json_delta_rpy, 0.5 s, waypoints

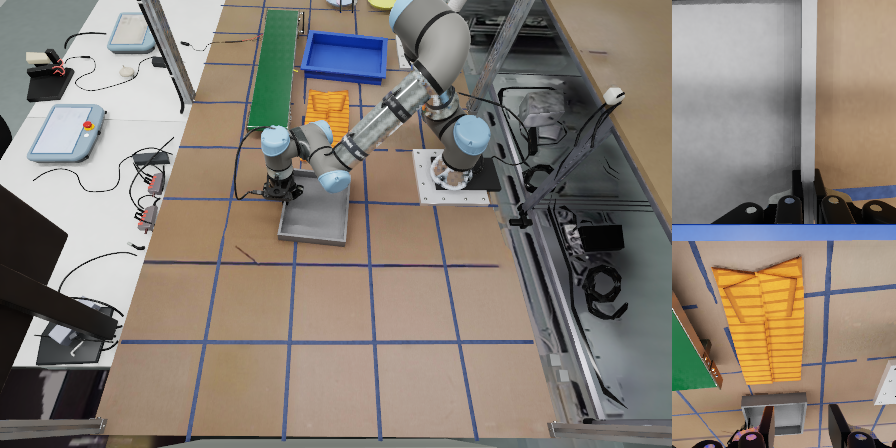R 394 -132 330, 0 62 -79, -100 6 5, 40. L 597 511 38, 0 0 -100, 100 -8 0, 9. Camera 469 1155 1027, -4 -49 -87, -100 1 4

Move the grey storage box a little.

{"right": {"position": {"x": 0.2, "y": -0.2, "z": 0.0}}, "left": {"position": {"x": -0.8, "y": 0.1, "z": -2.6}, "rotation": {"roll": -0.2, "pitch": 0.2, "yaw": 0.1}, "grip": 0.05}}
